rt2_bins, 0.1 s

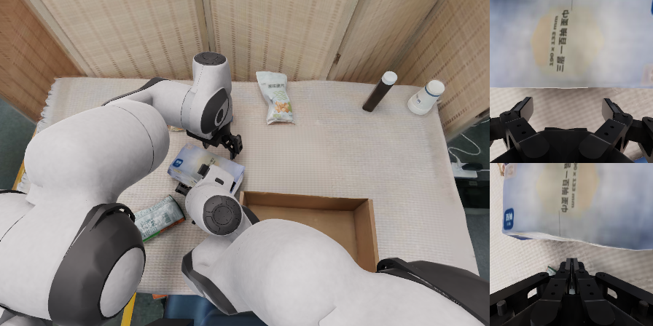R 448 131 82, 35 33 -88, -34 -83 -45, 1. L 595 67 67, -22 0 -98, 42 90 -9, 85. Camera 232 -15 858, 38 0 -93, 2 -100 1

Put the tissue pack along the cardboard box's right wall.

0 133 126 128 128 128 128 255 124 130 128 128 129 128 0
